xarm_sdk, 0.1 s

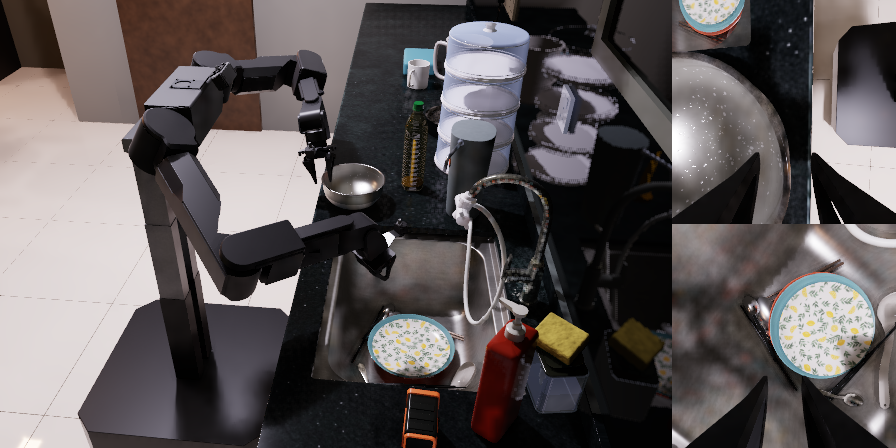R 508 -210 -1, 28 24 -93, 64 -77 -1, 26. L 321 112 69, 20 -35 -91, -98 0 -22, 40. Camera 520 -1363 932, -9 82 -56, 99 11 0
right.set_servo_cartesian([507.9, -209.9, -1.1, -179.5, -21.8, 39.8])
right.set_gripper_position(220)
left.set_servo_cartesian([321.4, 112.4, 69.3, -166.6, -19.9, -94.7])
left.set_gripper_position(338)

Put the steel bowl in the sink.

right.set_servo_cartesian([507.9, -209.9, -1.2, -179.5, -21.8, 39.8])
right.set_gripper_position(229)
left.set_servo_cartesian([319.6, 114.2, 63.2, -167.4, -19.8, -94.5])
